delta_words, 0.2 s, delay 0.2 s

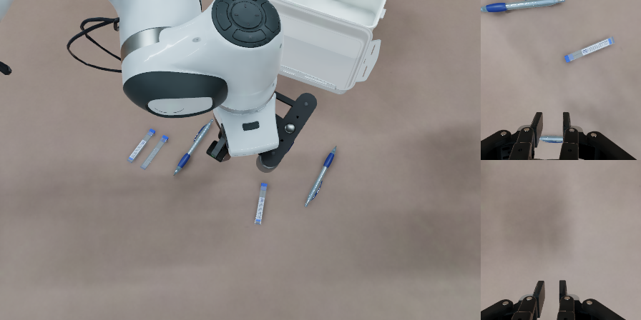R 484 677 436, 0 100 0, -14 0 99, 21. L 2 718 377, -3 99 12, -55 9 -83, 28. Camera 799, 1 90 43, 100 -1 0

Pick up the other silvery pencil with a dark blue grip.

R tipaway 0 close 1 L right 51 down 12 away 3 tipnear 1 cw 22 tipleft 1 close 1
